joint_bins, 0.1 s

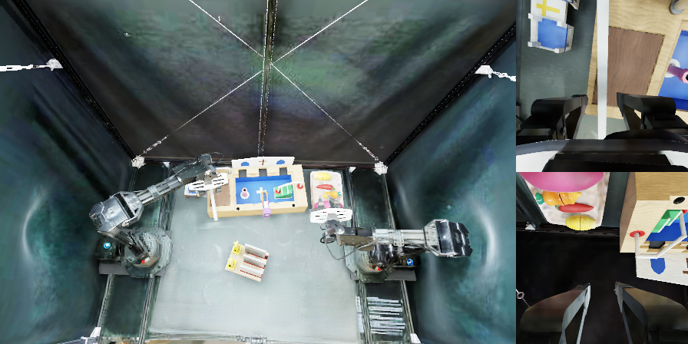R joints -5 -26 46 -55 72 -78, 189 -252 208, 80 4 -60, -7 100 -2, 24. L joints 41 1 14 0 75 -64, 219 202 143, -1 1 -100, 24 -97 -1, 35. Camera -198 29 1249, 43 -2 -90, 2 -100 3

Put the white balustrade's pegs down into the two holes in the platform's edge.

128 128 128 128 128 128 94 128 128 129 128 126 128 138
